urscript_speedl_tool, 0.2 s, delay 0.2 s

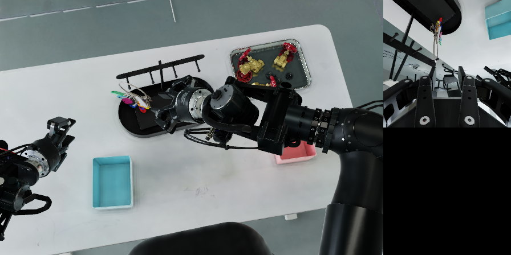R -74 918 369, -60 73 32, -41 7 -91, 39. L -308 1003 330, 23 68 70, 21 -74 64, 47. Camera 1194, 0 95 32, 100 0 0

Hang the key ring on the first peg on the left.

halt
